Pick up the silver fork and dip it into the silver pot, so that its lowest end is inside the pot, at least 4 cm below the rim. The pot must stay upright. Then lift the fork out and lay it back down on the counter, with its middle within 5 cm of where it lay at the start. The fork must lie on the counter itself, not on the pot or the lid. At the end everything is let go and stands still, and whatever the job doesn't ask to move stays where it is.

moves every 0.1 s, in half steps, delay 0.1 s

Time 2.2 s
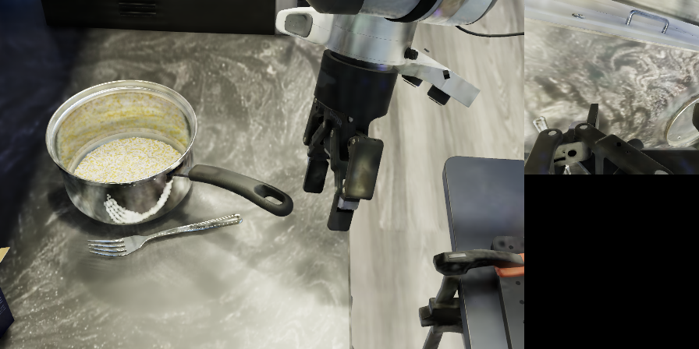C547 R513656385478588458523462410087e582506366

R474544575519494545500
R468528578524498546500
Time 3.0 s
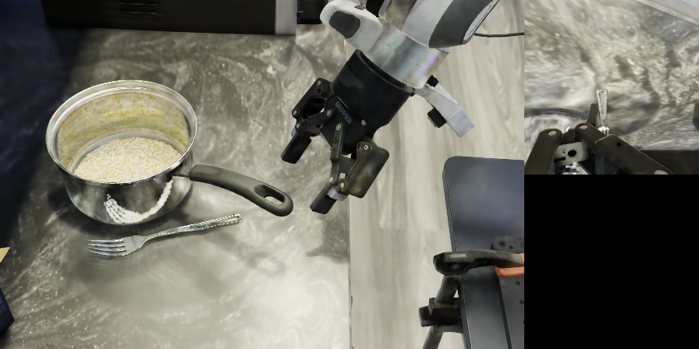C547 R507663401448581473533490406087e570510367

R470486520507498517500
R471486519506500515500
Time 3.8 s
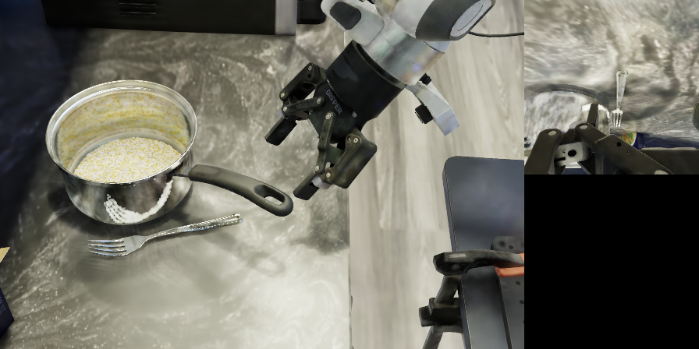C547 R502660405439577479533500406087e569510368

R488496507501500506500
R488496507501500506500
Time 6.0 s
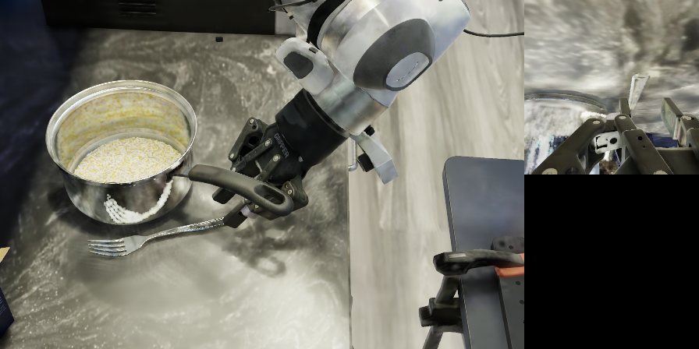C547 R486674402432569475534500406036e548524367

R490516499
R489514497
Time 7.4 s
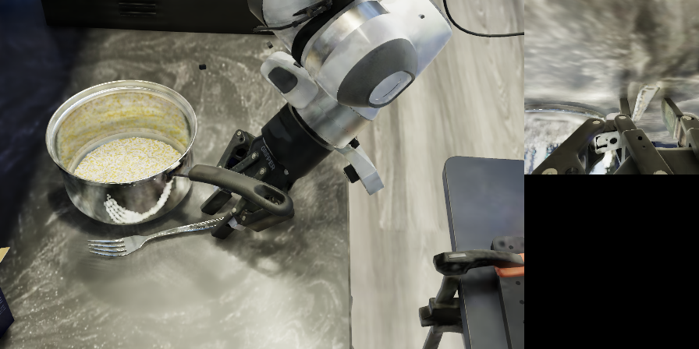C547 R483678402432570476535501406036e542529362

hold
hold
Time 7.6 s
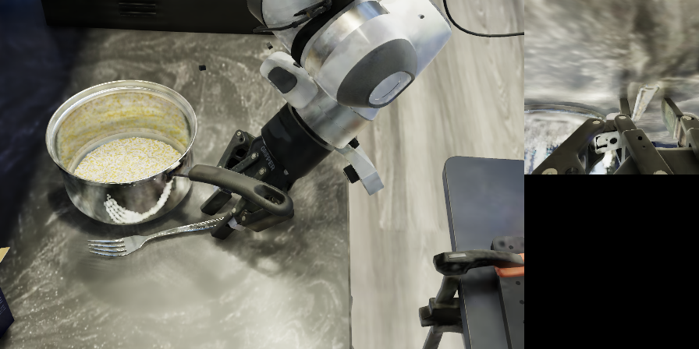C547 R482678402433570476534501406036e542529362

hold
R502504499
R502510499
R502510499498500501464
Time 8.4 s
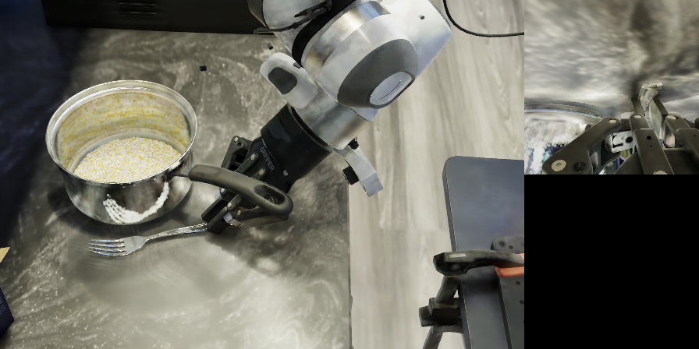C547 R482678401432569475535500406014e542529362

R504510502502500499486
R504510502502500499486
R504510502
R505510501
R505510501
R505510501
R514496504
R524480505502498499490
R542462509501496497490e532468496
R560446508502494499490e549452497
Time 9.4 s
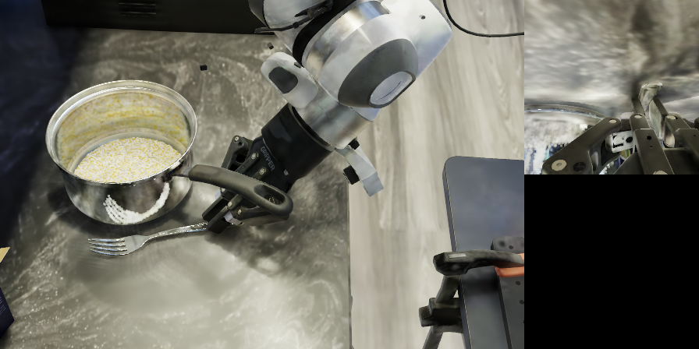C547 R482678401432569475534500406013e542529362

R548446500500494500490
R529450486495494503490
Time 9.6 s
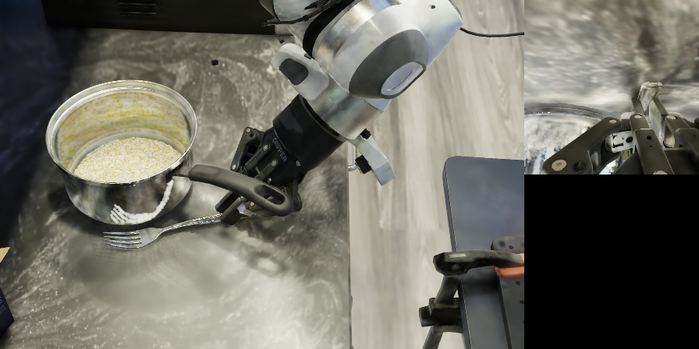C547 R486677404434571476535501406013e542529361

R510456481496496505490
R503464480496496505490
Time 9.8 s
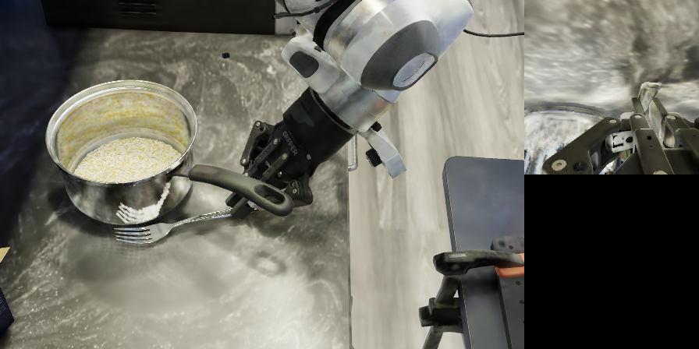C547 R489675405434572476535501406013e544527361

R500468479496496505490
R501470481496496505490
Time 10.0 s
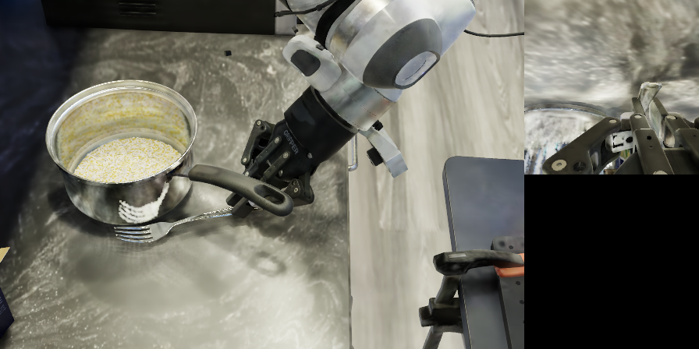C547 R490675405434571476535501406013e545526361

R501470486496496505490
R500476491
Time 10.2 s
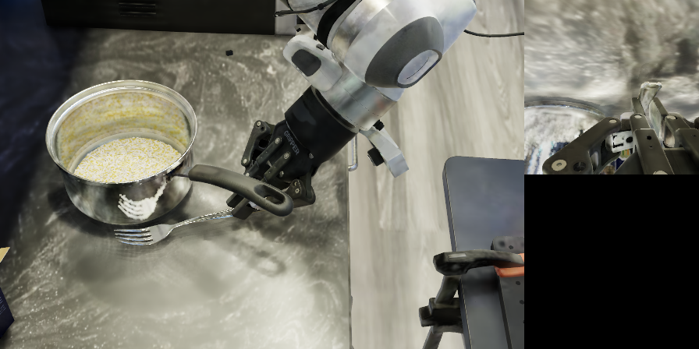C547 R490673403434571475536501407013e546525361

R500484496
R499494498
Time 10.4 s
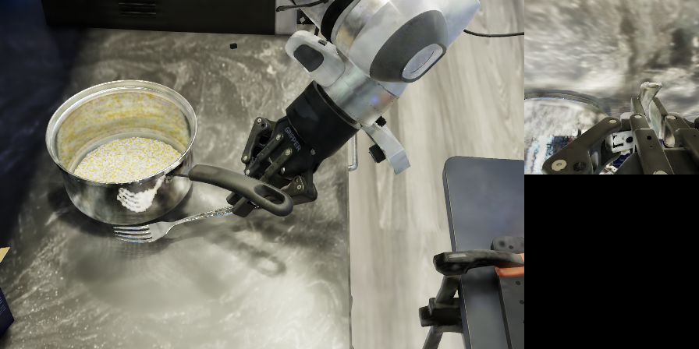C547 R490672403434570474537500407013e547524361

hold
R499506503
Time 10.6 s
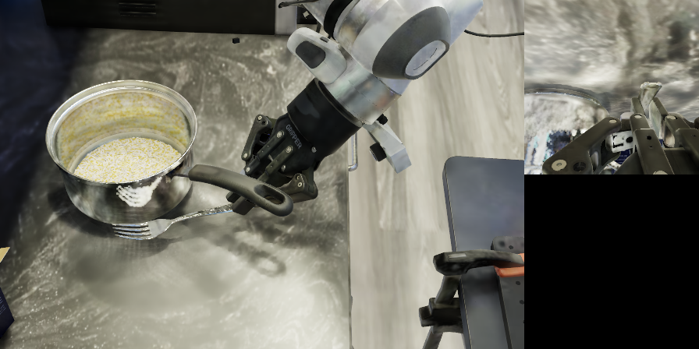C547 R490670402433569473537500407013e549523362

R499506503
R499506503
R499506503
R499506503
R499506503
R499506503
R499506503
R498506504
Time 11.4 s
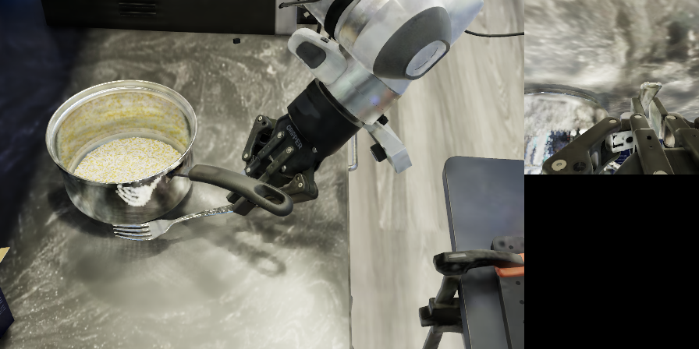C547 R490670402433569473537500407013e549523362

R498504504
R495502503
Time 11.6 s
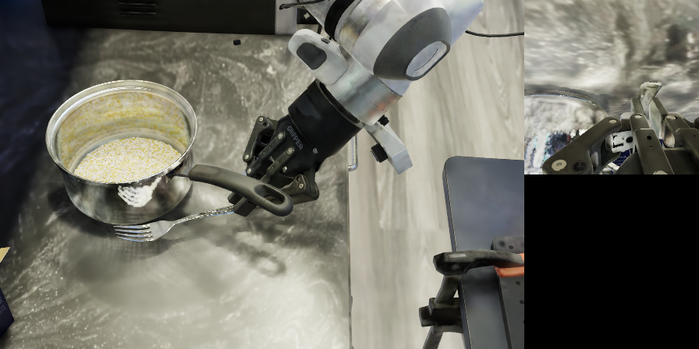C547 R490671402433569473537500407013e548523362

R495500503
R495500503
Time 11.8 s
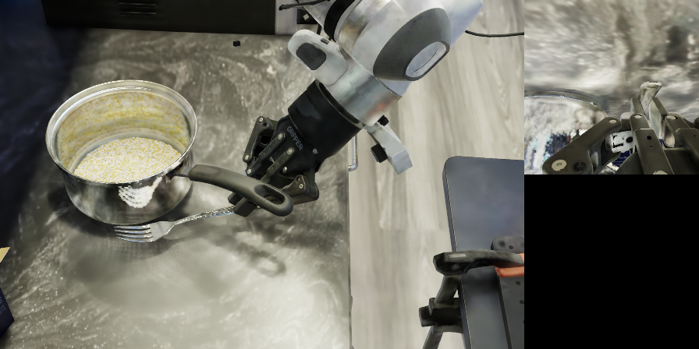C547 R490671402433570473537500407013e548523362

hold
hold
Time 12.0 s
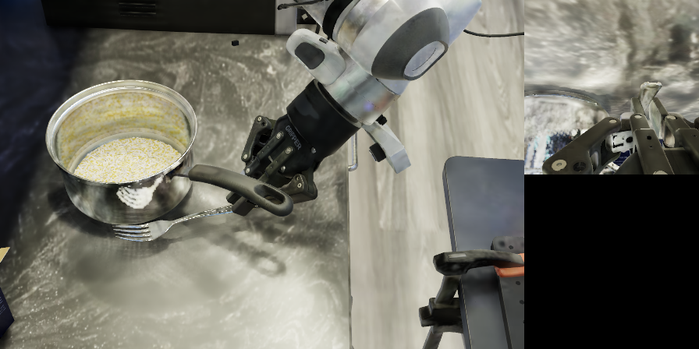C547 R490671402433570473537500407013e548523362

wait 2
R524490493495504496490
R547480489492506491490
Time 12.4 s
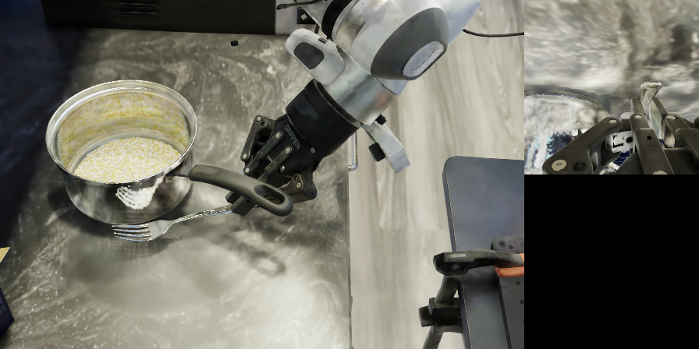C547 R490671403433570473537500407013e548523362

R570470478489514485490
R586458469486522480490
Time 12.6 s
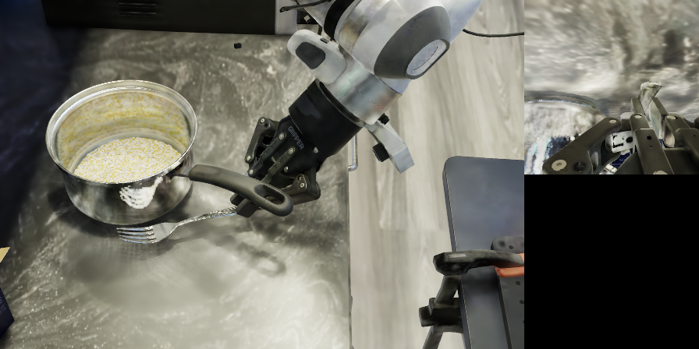C547 R492671402435571472536496407013e549523362

R585450459487526473490
R577444449487526468490
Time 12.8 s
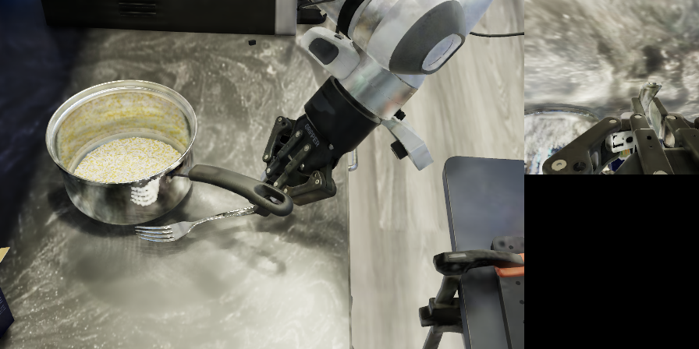C547 R498670402438574473531491405013e552520362

R565444452490522462490
R556444457492520458490
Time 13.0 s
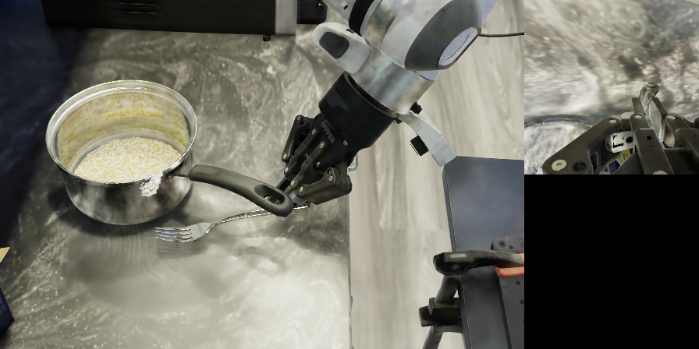C547 R503668399444579474524485404013e559515362

R549444470497518458490
R545444479501518458490
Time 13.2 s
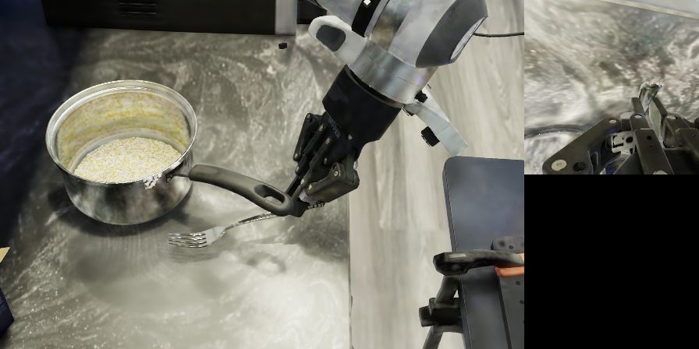C547 R507665397453585475518481403013e566511361

R540446486503516461490
R536446491505516468490
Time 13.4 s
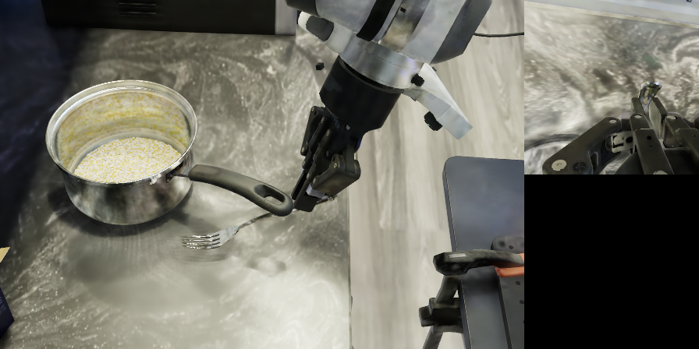C547 R509662397464590476512479403013e573508362

R532446496507516471490
R531446498507516475490
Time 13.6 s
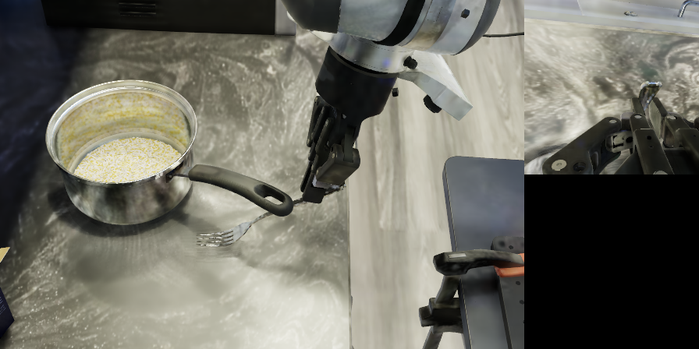C547 R512659397474594479507480402013e579507364

R532436505508516474490
R533426513511516471490
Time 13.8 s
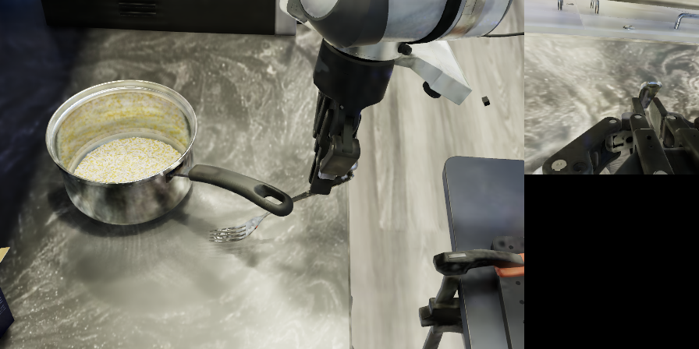C547 R514656398482597481503482402013e585505366

R530408520511518471490
R526394529511518471490
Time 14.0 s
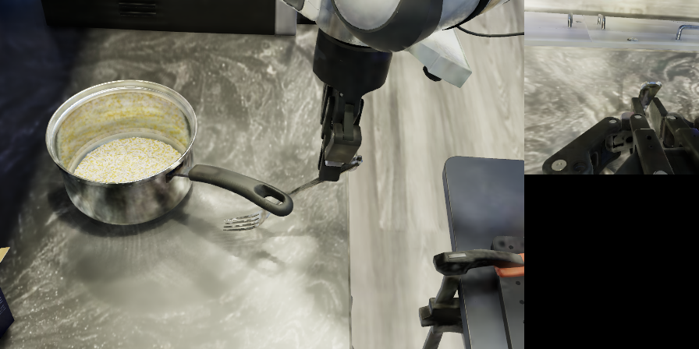C547 R517652400491598485499485401013e592504368

R508382542510518481490
R494376550509518488490
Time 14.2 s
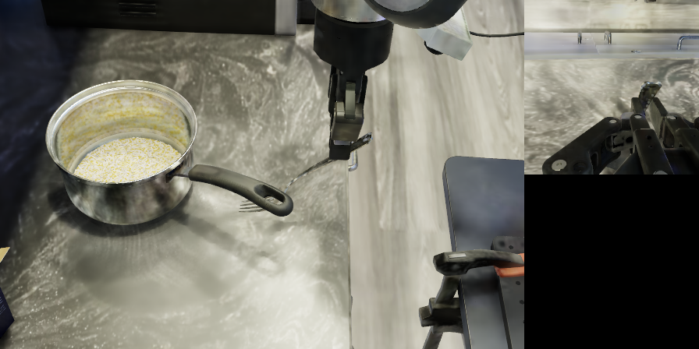C547 R519645403498599489493489401013e599504368

R470386545505516497490
R455400537505514504490
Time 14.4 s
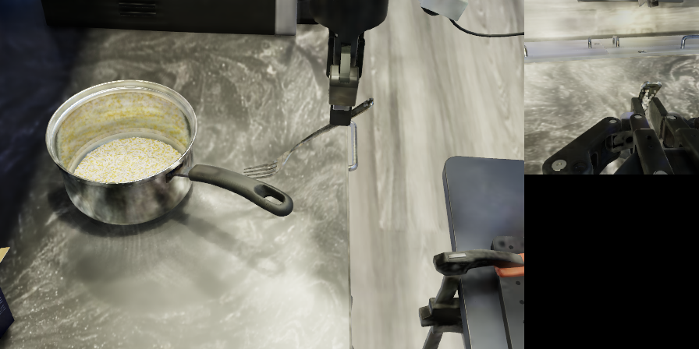C547 R519639406501600491489491401013e603504367

R436422525504510507490
R424442516503508505490
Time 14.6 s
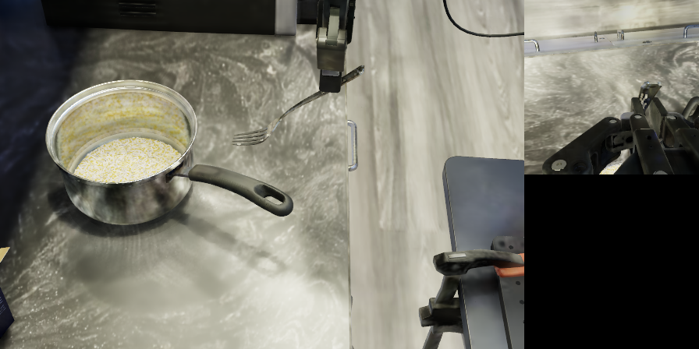C547 R516631411499600492485492401013e605504366

R435462503499506503490
R425482497497506502490
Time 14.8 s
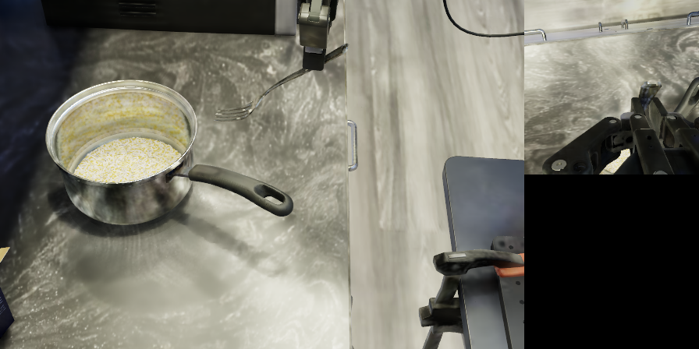C547 R511626413497600495483494402013e605504366

R410498491496504500490
R416504490496504500490
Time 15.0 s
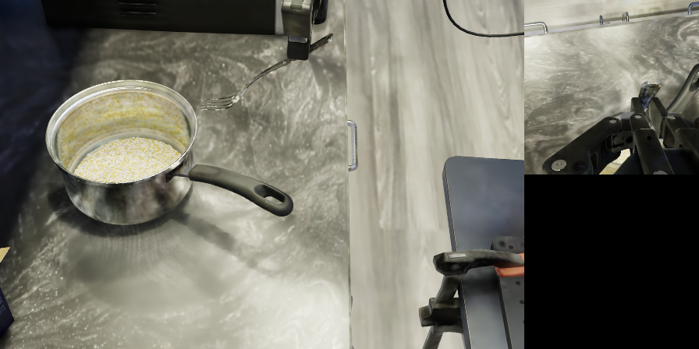C547 R507623415496600495482495402013e603504366

R410520491
R406536493495504499490
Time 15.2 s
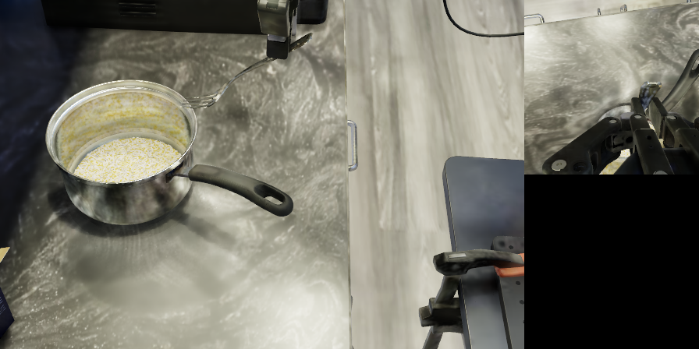C547 R501624415496600495480494402013e596504366

R412538495
R412552499
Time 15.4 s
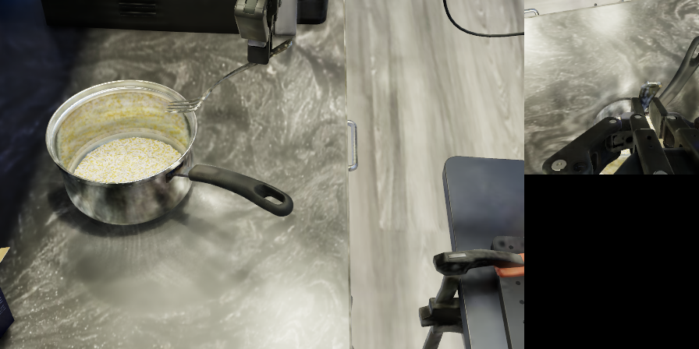C547 R497625415496600494478494403013e592504366

R415562500497500499490
R418564501
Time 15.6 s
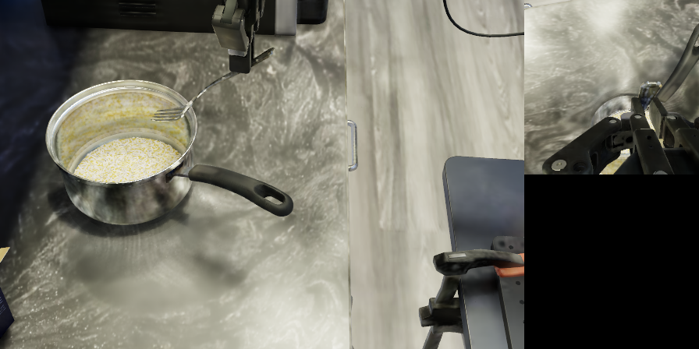C547 R493628415497600493477493403013e585505366

R428556502
R436550500499498503490
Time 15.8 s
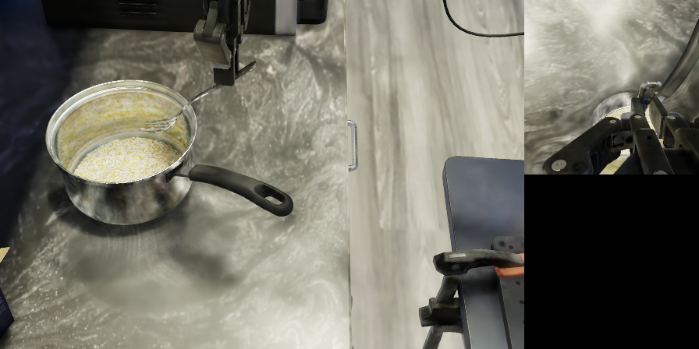C547 R487634415499600493476493403013e576508366

R444542499
R451534498498498504490
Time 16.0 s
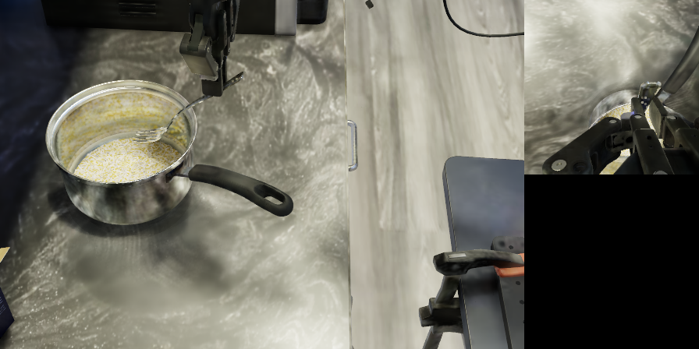C547 R485638416500600493475493403013e570510366

R455528498
R459524496
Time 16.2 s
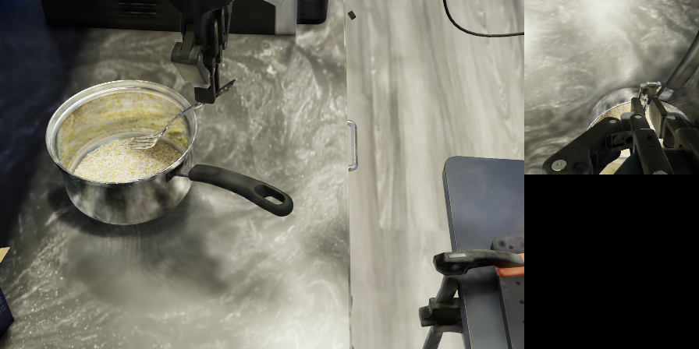C547 R483640416501600492475493404013e566512366

R462520494499498505490
R465518495499498505490
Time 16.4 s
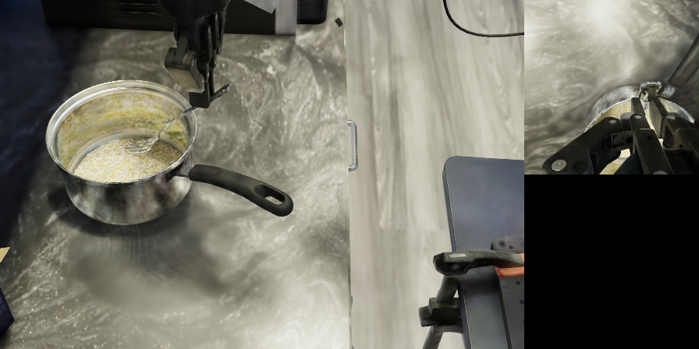C547 R481642416501600492475493404013e564513365

R467516494499498505490
R468516495497498506490
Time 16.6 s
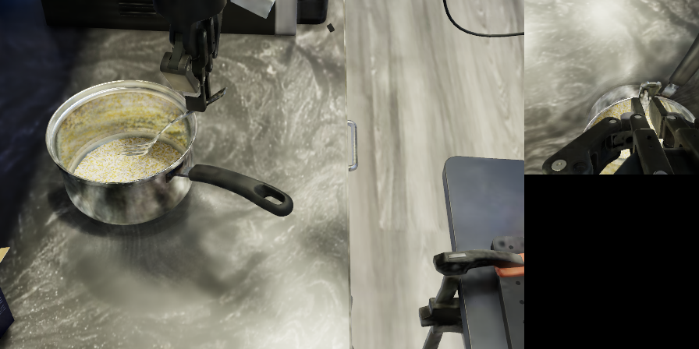C547 R480643416502600492474493404013e562514365

R469514494497498506490
R474508494497498506490
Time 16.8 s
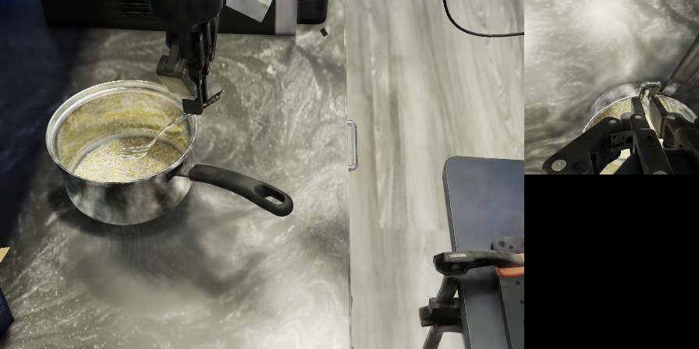C547 R479644416502600492474493404013e561514365

R476504495499496505490
R477500492499496505490
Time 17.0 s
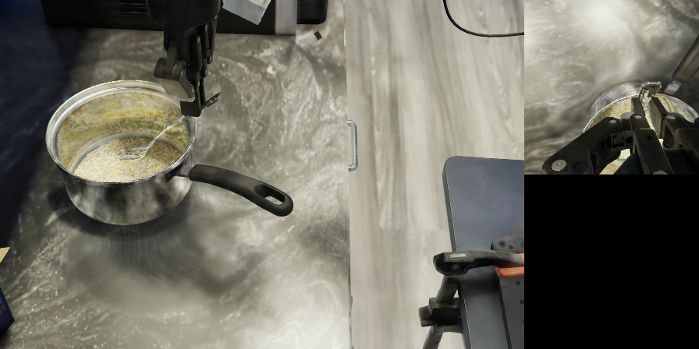C547 R479645417502600492474493404013e560515365

R479500491497496506490
R481500490497496506490
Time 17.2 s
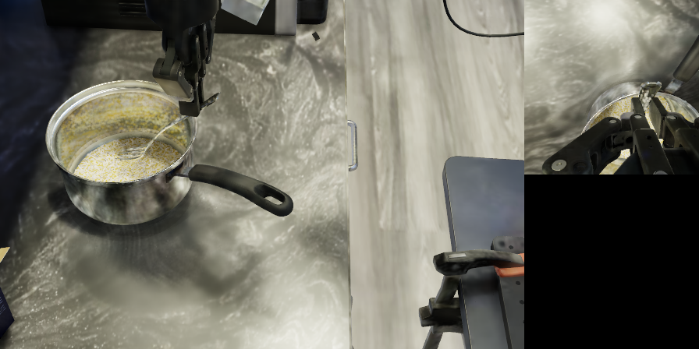C547 R478645417502600492474493404013e559515365

R486500492499498505490
R491500496
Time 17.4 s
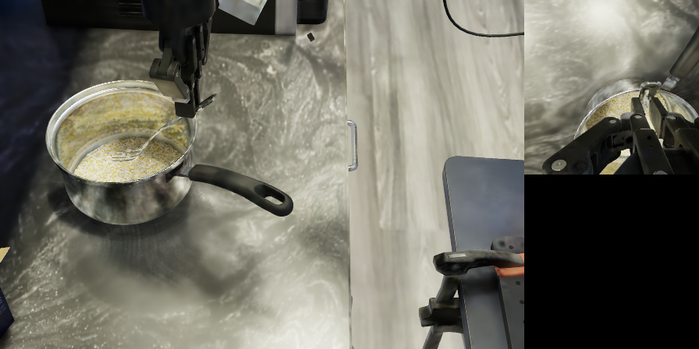C547 R477645416501600491475492404013e559515365

R495500499
hold
